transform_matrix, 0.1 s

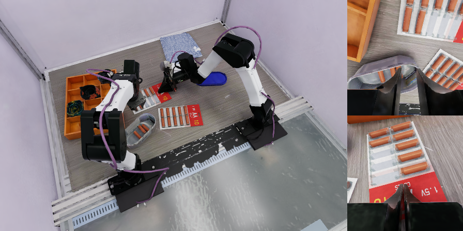R 363 39 21, 13 96 -25, 98 -17 -13, 0. L 264 184 104, 41 -2 -91, 23 -97 12, 23. Camera -265 248 873, 47 -21 -86, -42 -91 0
right matrix: 0.162 0.978 0.130 0.363 0.232 -0.165 0.959 0.039 0.959 -0.126 -0.254 0.021; gripper: 0.000
left matrix: 0.884 0.228 0.409 0.264 0.256 -0.966 -0.016 0.184 0.391 0.119 -0.913 0.104; gripper: 0.023

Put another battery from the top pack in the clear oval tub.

right matrix: 0.245 0.962 0.119 0.351 0.281 -0.188 0.941 0.030 0.928 -0.197 -0.317 -0.005
left matrix: 0.915 0.120 0.385 0.307 0.148 -0.988 -0.043 0.167 0.375 0.096 -0.922 0.086
